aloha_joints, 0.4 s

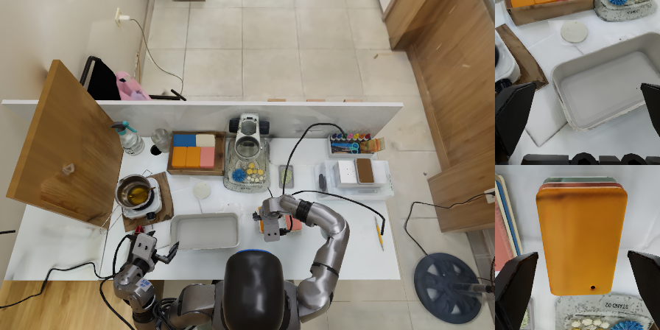R joints -87 -41 85 4 -17 -32 67, 247 -51 74, 0 1 -100, -12 99 1, 69. L joints 17 40 72 -48 -12 76 -83, 158 272 185, 72 -34 -60, -37 -92 8, 82. Camera 67 27 1037, 37 -1 -93, 1 -100 1
[0.301, 0.706, 1.250, -0.846, -0.202, 1.329, -1.450, 1.00, -1.515, -0.715, 1.486, 0.069, -0.304, -0.567, 1.168, 0.85]

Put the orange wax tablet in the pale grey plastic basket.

[0.301, 0.706, 1.250, -0.846, -0.202, 1.329, -1.450, 1.00, -1.513, -0.711, 1.491, 0.075, -0.305, -0.571, 1.170, 0.72]
